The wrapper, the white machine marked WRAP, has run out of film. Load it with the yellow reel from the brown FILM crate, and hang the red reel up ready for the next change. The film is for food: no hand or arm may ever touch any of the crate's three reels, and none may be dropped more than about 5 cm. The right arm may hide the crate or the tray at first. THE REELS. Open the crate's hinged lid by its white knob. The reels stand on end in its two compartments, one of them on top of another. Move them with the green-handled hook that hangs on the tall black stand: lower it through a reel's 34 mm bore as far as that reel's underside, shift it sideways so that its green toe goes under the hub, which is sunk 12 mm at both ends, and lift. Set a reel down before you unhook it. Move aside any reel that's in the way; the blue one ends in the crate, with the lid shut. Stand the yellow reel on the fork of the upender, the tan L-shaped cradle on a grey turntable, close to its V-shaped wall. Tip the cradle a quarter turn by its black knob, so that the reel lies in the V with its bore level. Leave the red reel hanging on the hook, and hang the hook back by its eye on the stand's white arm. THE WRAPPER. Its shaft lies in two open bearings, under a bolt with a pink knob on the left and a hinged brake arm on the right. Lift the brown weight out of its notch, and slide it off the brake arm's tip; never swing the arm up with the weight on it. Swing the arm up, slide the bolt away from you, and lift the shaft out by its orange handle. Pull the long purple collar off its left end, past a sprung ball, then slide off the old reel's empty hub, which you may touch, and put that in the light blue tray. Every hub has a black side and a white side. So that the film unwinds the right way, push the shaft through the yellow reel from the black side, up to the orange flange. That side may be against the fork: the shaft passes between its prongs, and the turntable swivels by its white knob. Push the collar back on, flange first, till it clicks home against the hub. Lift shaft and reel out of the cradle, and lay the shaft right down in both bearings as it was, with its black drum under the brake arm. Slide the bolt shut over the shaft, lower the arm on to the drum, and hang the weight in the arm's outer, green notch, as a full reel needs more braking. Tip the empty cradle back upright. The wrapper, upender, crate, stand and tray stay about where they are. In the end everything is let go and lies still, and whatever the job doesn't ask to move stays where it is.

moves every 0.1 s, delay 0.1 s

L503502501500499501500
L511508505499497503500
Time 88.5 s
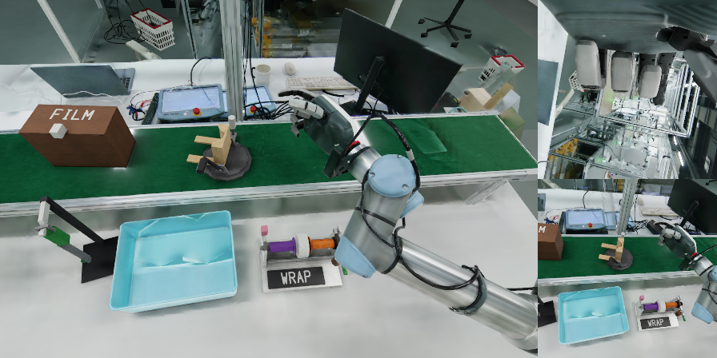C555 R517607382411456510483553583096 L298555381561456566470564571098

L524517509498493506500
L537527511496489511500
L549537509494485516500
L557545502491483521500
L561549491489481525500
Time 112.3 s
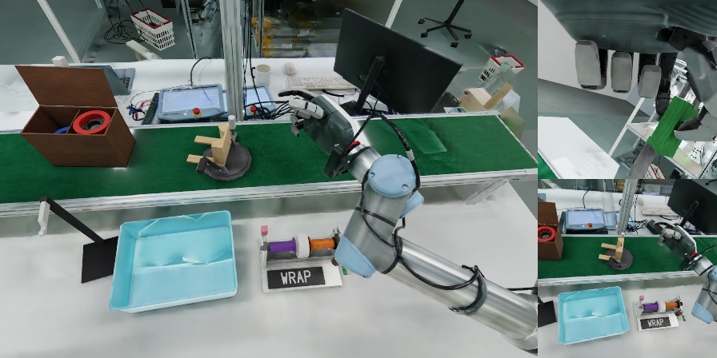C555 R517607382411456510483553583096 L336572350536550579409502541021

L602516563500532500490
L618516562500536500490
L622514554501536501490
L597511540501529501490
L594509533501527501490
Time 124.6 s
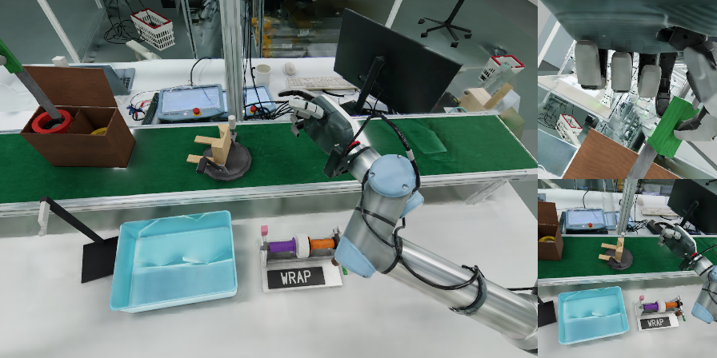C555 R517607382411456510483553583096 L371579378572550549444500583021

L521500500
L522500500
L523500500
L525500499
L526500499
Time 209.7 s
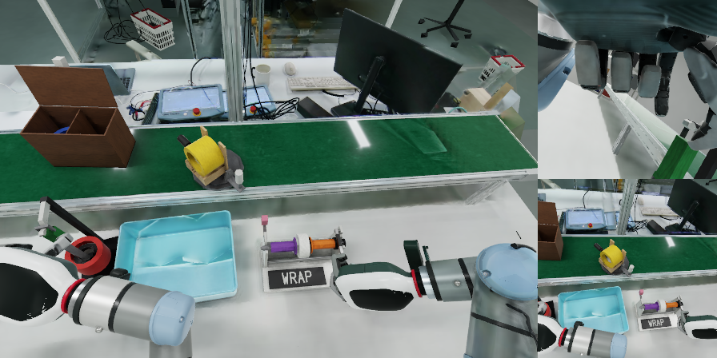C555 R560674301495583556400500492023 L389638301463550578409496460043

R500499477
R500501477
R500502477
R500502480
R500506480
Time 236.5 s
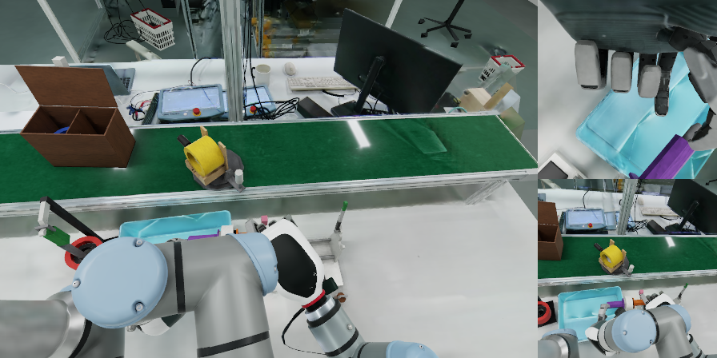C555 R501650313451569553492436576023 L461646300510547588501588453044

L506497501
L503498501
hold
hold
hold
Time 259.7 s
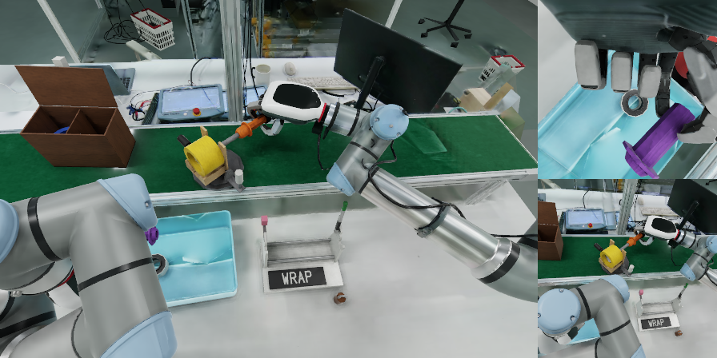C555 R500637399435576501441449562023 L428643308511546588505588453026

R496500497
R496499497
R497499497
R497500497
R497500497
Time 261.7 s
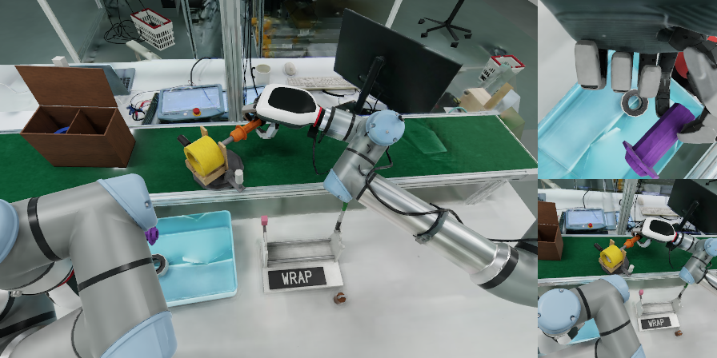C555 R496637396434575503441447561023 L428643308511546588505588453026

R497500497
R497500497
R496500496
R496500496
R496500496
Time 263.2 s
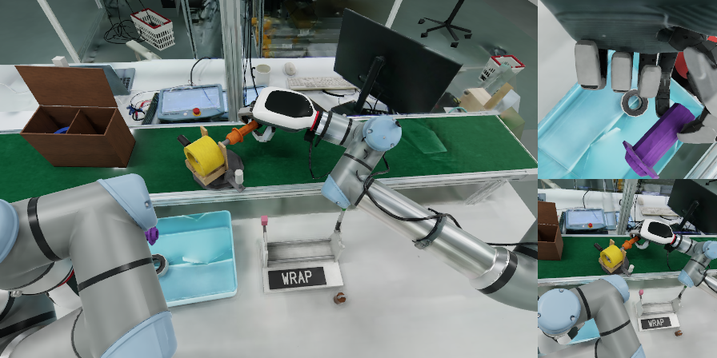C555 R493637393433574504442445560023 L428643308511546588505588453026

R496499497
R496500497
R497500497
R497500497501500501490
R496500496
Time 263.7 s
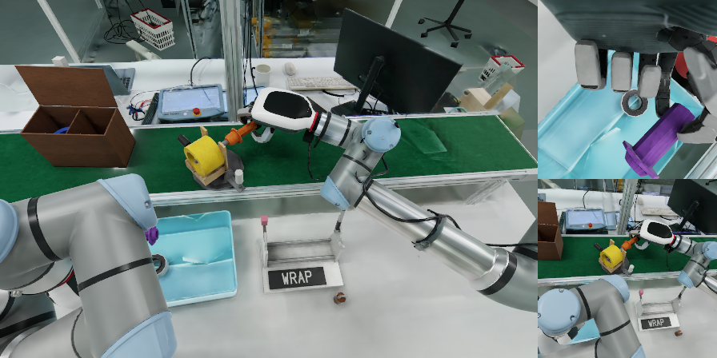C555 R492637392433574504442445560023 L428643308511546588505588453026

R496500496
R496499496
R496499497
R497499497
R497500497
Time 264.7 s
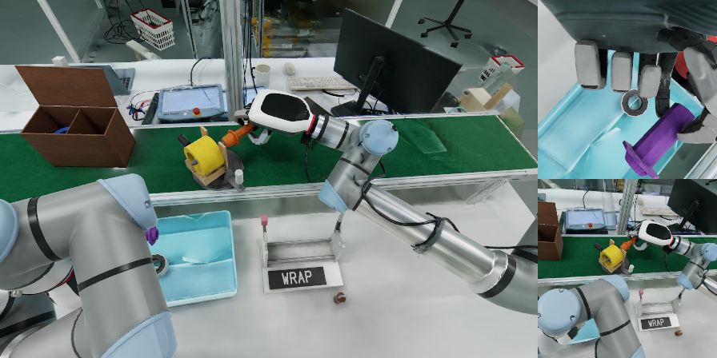C555 R491637390432573504443444559023 L428643308511546588505588453026

R497500497
R497500497
R497500497501500501490
R497500497
R497500496
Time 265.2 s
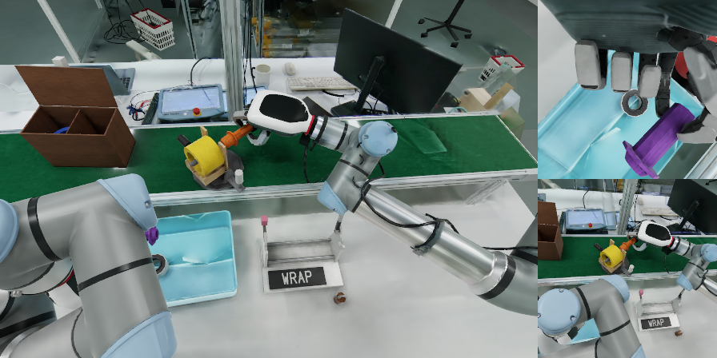C555 R490637390432573505443443559023 L428643308511546588505588453026

R496499496
R496499496
R496499496
R497500497
R497500497
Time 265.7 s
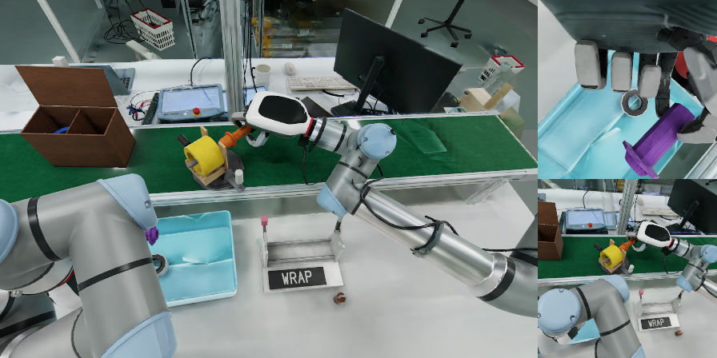C555 R489637389431573505443442559023 L428643308511546588505588453026

R497500497
R497500497501500501490
R497500497
R497500497
R496499497
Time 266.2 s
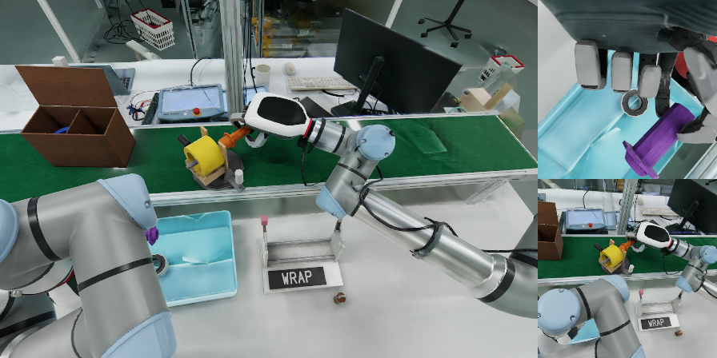C555 R488637388431572505444442559023 L428643308511546588505588453026

R496499497
R496499496
R496499496
R497500496
R497500497
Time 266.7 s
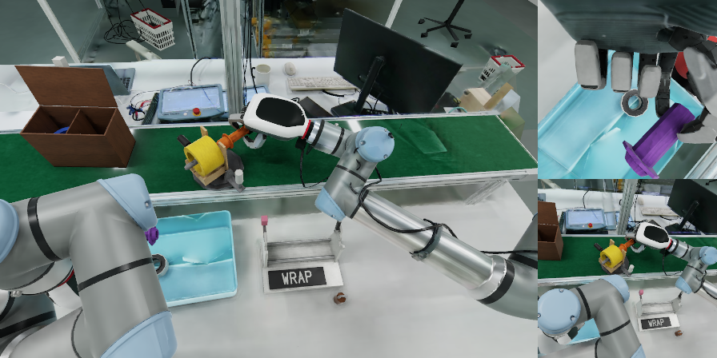C555 R487637387431572506444441558023 L428643308511546588505588453026

R497500497501500501490
R497500497
R497500497
R496499497
R496499497
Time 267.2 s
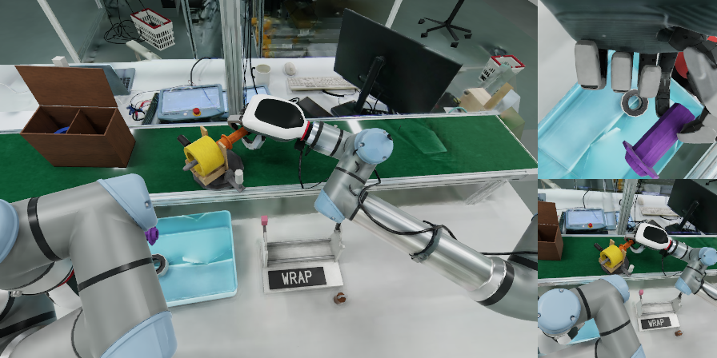C555 R486637386430572506444441558023 L428643308511546588505588453026

R496499497
R496499496
R496499496
R497500496
R497500497501500501490
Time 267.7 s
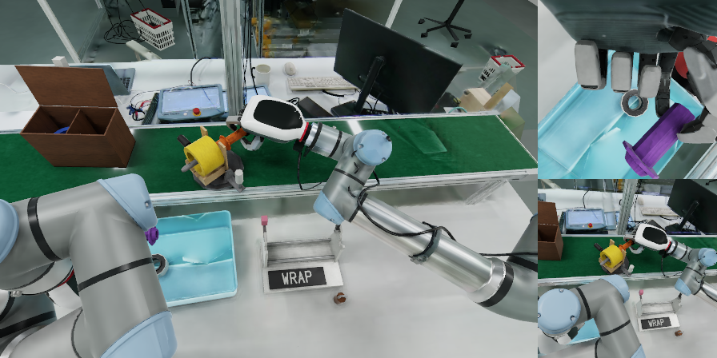C555 R485637385430571506444440558023 L428643308511546588505588453026

R497500497
R497500497
R496499497
R496499497
R496499497
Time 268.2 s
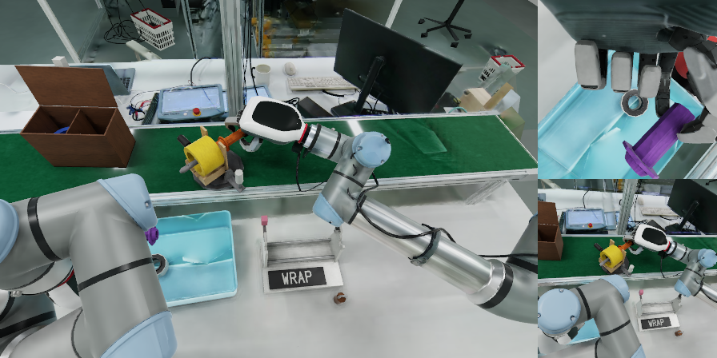C555 R484637384430571507445440557023 L428643308511546588505588453026

R496499497
R496499496
R496499496501500500490
R496499496
R496499497
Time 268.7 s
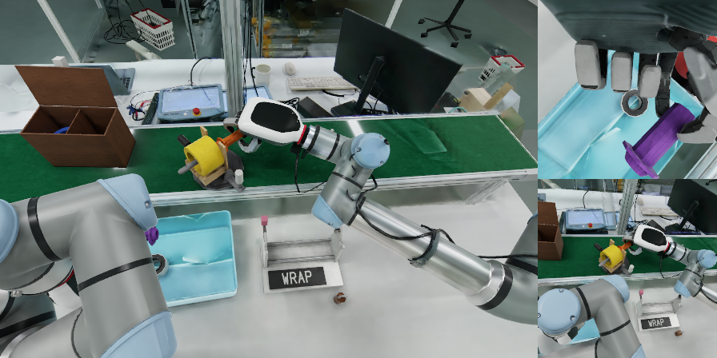C555 R483637383429571507445439557023 L428643308511546588505588453026

R497500497
R497500497501501501490
R497500497
R497500497
R497500497
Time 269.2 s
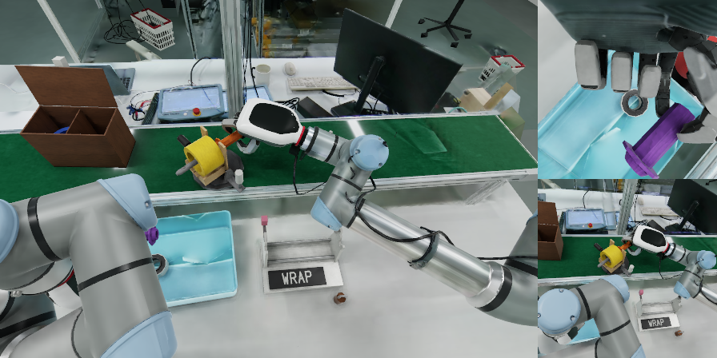C555 R482637382429570508445439557023 L428643308511546588505588453026

R497499497
R497499497
R497500497
R497500497
R496500497
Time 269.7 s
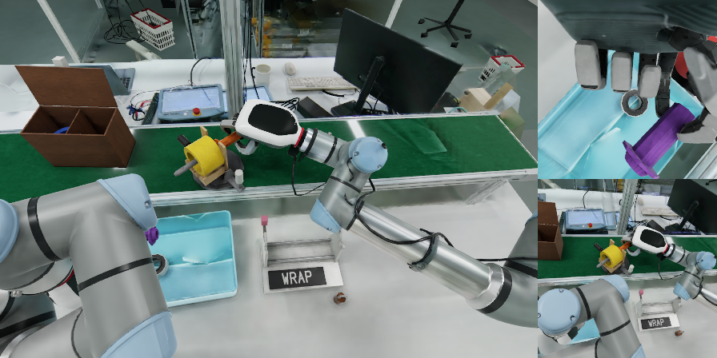C555 R482637382429570508446438557023 L428643308511546588505588453026

R496500497
R496500497
R496499496
R496499496
R496498496
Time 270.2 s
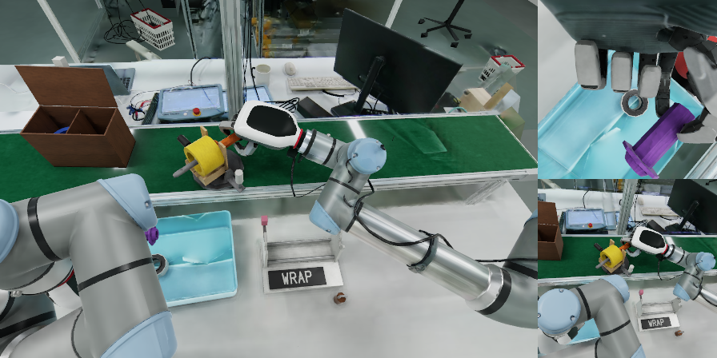C555 R481638381429570508446438557023 L428643308511546588505588453026

R496499496
R496499497
R496499497
R495499497
R495499496
R495499496
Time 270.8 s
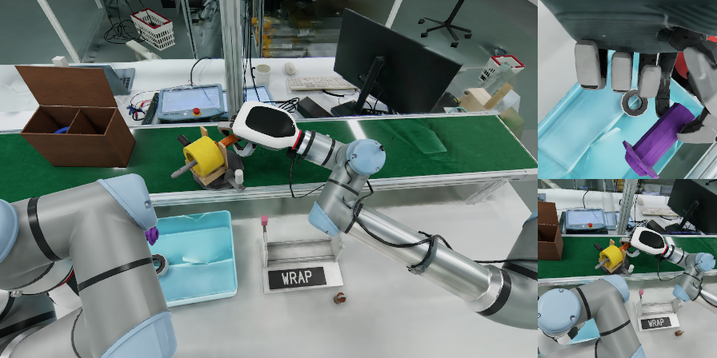C555 R480637380429570508446438557023 L428643308511546588505588453026

R494499495
R495499496
R495499496
R495499496
R495499496
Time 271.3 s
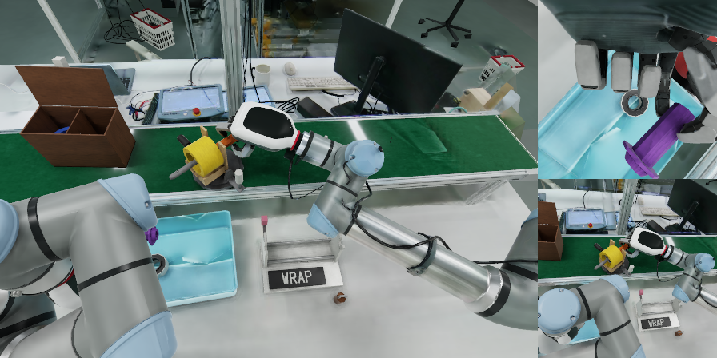C555 R479637379429570508446438557023 L428643308511546588505588453026

R495499496
R495499496
R495499496
R495499496
R495499496
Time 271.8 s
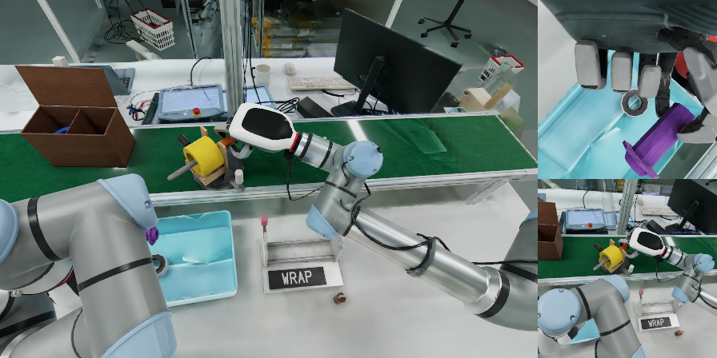C555 R478637378429570508446438557023 L428643308511546588505588453026

R496499496
R496499496
R496499496
R496499497
R497499498
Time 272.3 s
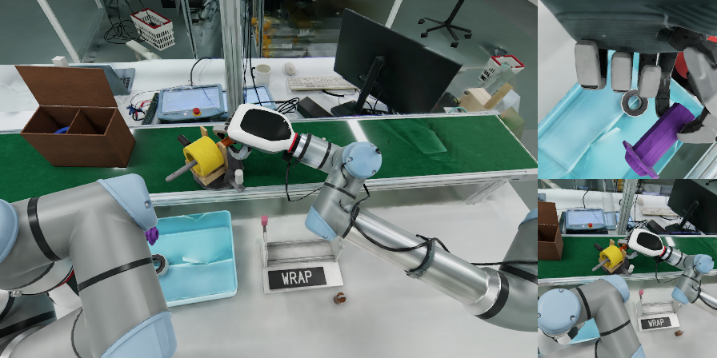C555 R477637377429570508446438557023 L428643308511546588505588453026

R497499499
R498499499
R498499499
R498499499
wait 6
L500500502500499500490
L499501508502495501490
L498501516504489503490
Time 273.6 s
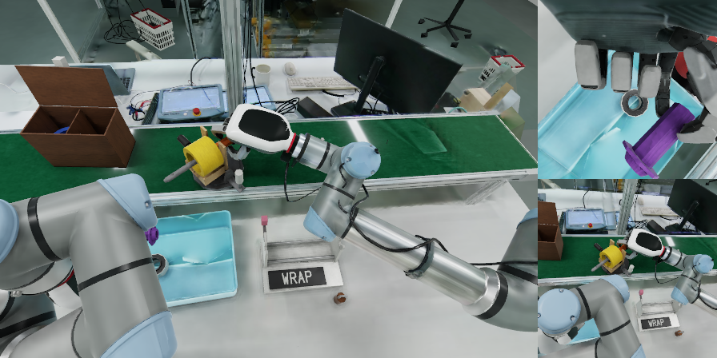C555 R476637377429570508446438557023 L428643309511546588505588453026

L498501525507482506490
L498499532510475508490
L498497536513470509490
L499494537516467510490
L501491536519466510490
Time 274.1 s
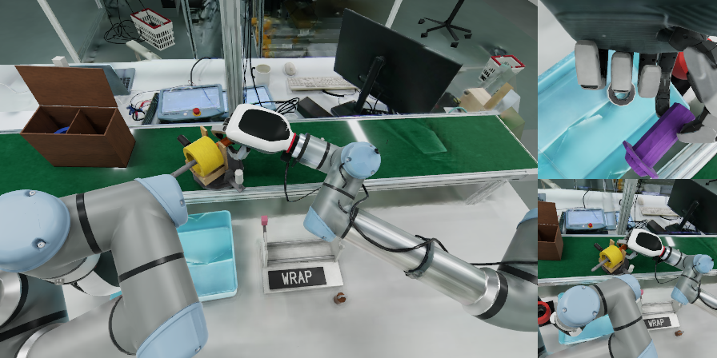C555 R476637377429570508446438557023 L427643316490539592508592462026

L503488532520466510490
L505486528521468509490
L507485522520472507490
L507486517517477506490
L507489512513483504490
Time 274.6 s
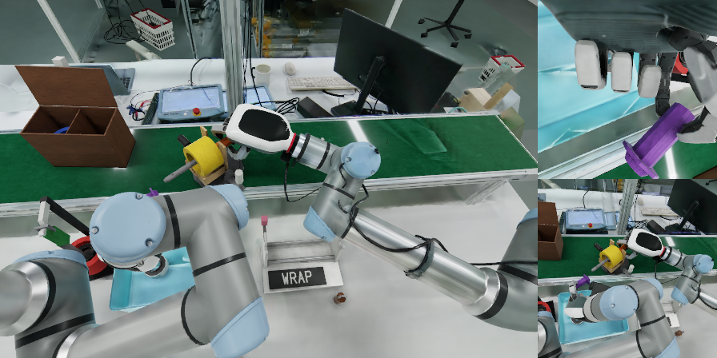C555 R476637377429570508446438557023 L427640326456518588508598484026

L505492507509489502490
L503495504505494501490
L502498502503497500490
hold
hold
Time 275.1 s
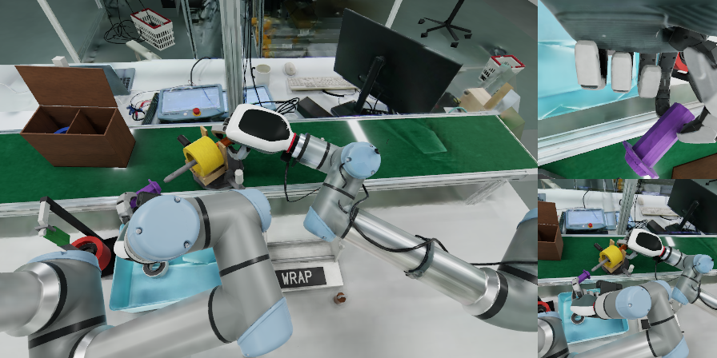C555 R476637377429570508446438557023 L428638328446509584506600494026

hold
hold
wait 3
L503498501499499501490
L507497503
L508497504499498501490
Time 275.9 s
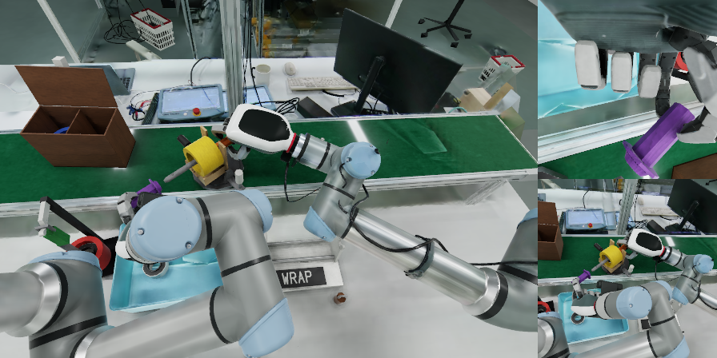C555 R476637377429570508446438557023 L429638328445508583507600494026

L507497505
L506497505
L505498505
L504499505
L504499505
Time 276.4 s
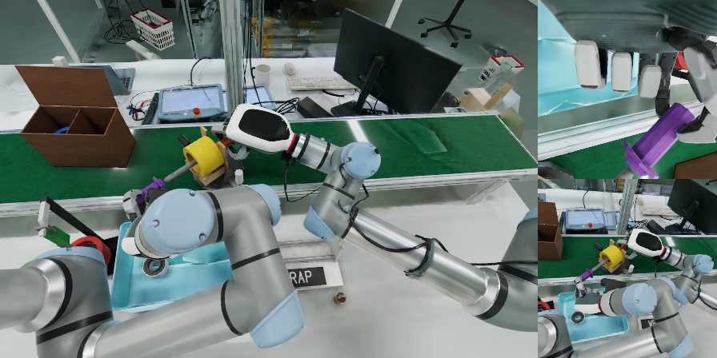C555 R476637377429570508446438557023 L431637329444509583506600493026

L504499506
L504499506
L504500506
L504500506
L504500506
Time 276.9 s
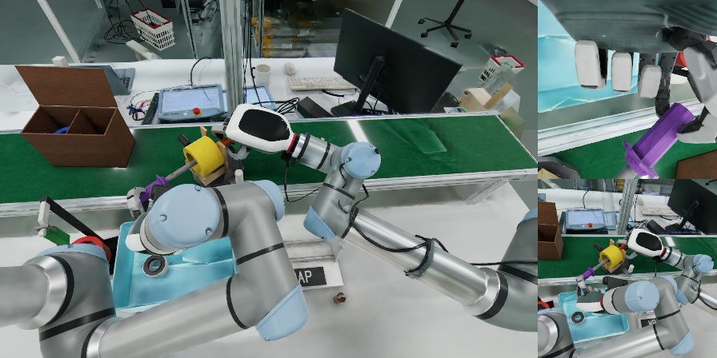C555 R476637377429570508446438557023 L433637331444509582506600494026

L506500507
L508499509
L510500510
L510500511
L511500512
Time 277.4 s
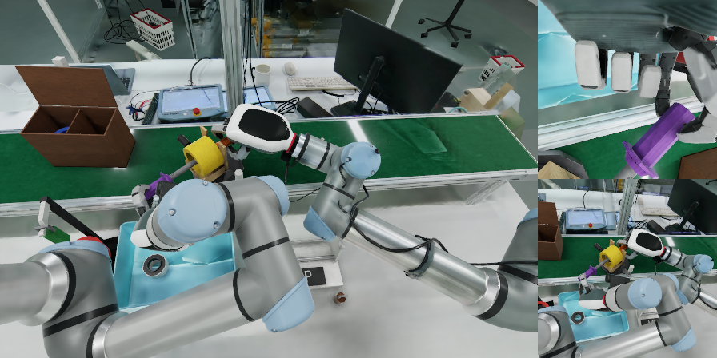C555 R476637377429570508446438557023 L435637333444509582506600494026

L511500512
L511499512
L511499512
L510499511
L510500512
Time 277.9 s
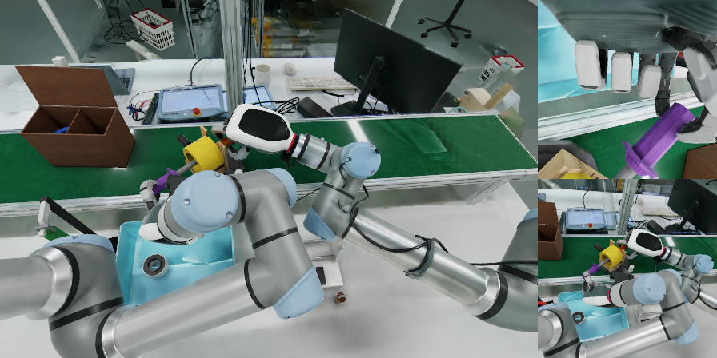C555 R476637377429570508446438557023 L438637336444509582506600494026

L511500512
L511500512
L511500512
L511499512
L511499512
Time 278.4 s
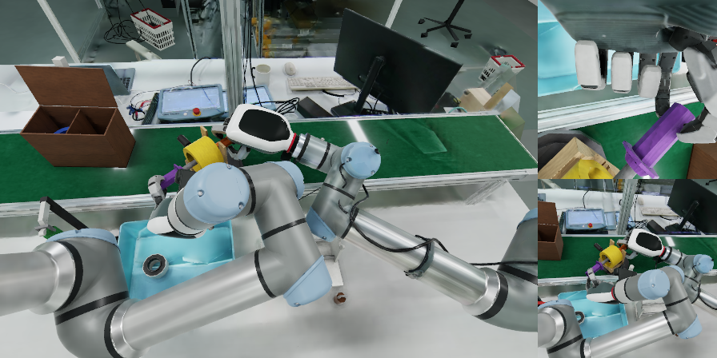C555 R476637377429570508446438557023 L442637340444509582506600493026

L511499512
L511499512
L510500512
L507500509
L507500508
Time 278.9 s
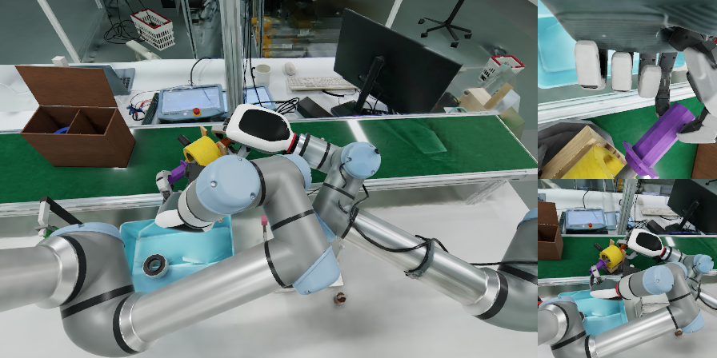C555 R476637377429570508446438557023 L445637343444509582506600493026

L506499508
L507499508
L507499508
L505499506
L504499506
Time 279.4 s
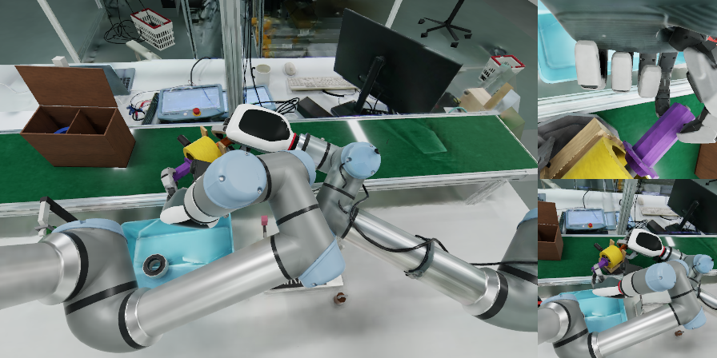C555 R476637377429570508446438557023 L447637345444509582506600493026

L504499506
L504500506
L504500506
L504499505
L503499505
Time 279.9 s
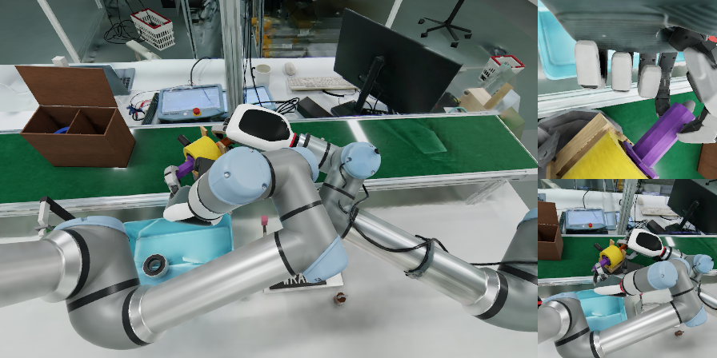C555 R476637377429570508446438557023 L449637347444509582506600493026

L503499504
L502499504
L502499503
L502499503
L502499503
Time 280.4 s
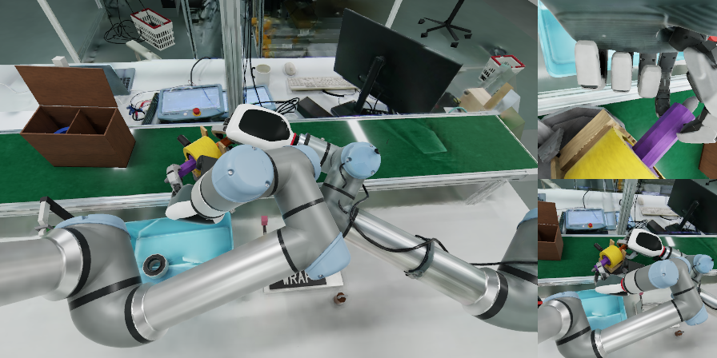C555 R476637377429570508446438557023 L450637348444509582506600493026

L502500504
L502500504
L502500504
L502499504
L502499504
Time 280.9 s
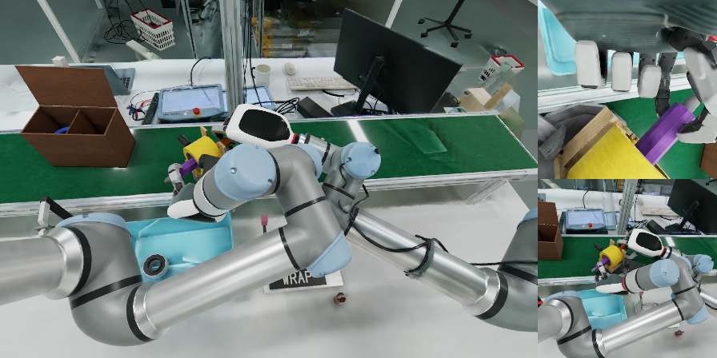C555 R476637377429570508446438557023 L451637349444509582506600493026

L502499504
L502499503
L501499502
hold
hold
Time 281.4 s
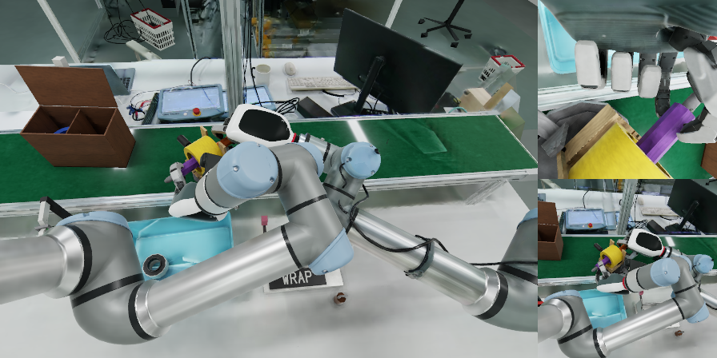C555 R476637377429570508446438557023 L451637349444509582506600493026

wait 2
L500500501500500500525
L500500501500500500525
L500500501500500500525
L499500500500500500507
L499500500500500500505
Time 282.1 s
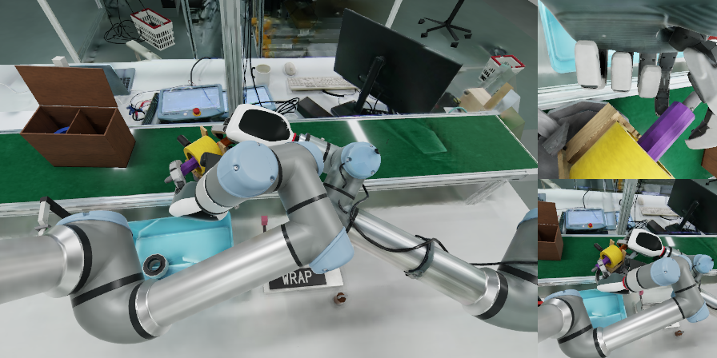C555 R476637377429570508446438557023 L451637350444509582506600493039

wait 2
L503499495
L506499490
L507499488
L510499484
L512498483
L513498483
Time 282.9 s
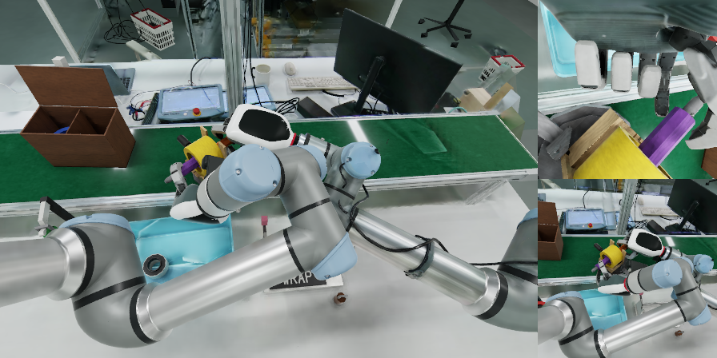C555 R476637377429570508446438557023 L453637347444509582506600493039

L511493481
L508488480
L503474485499506498500
L499462490498513497500
L495452494498519496500
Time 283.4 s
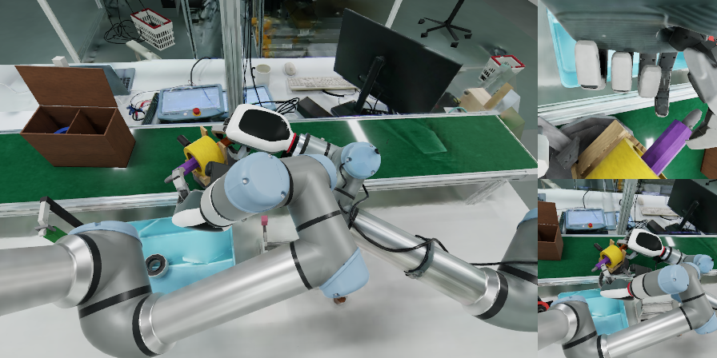C555 R476637377429570508446438557023 L455634342445509583506600493039

L493447497497523495500
L489444500497525495500
L489443500497526495500
L489442500496526495500
L489442500496526495500
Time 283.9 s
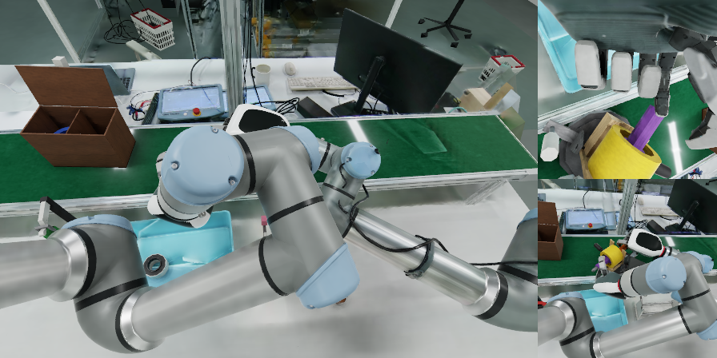C555 R476637377429570508446438557023 L453618342466514593509599488040

L490441500497527495500
L490441501497527495500
L493455500498520496500
L495469500498514497500
L498482499499508499500
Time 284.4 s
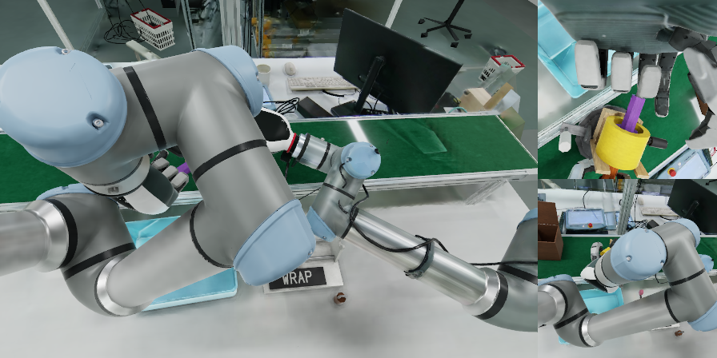C555 R476637377429570508446438557023 L450601342492519598510598482040

L499491499499504499500
L500496499
L500498499
hold
hold
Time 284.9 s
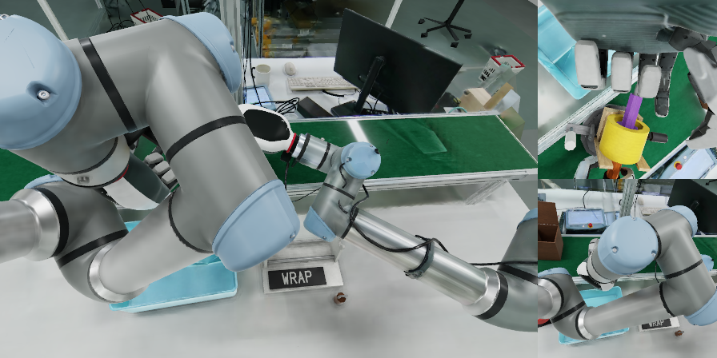C555 R476637377429570508446438557023 L450598342498520598511598481040

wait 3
L500500502
L501500505501502501500
L503500509501504503500
L505499516501507504500
L506499522501509506500
L507499529501512507500
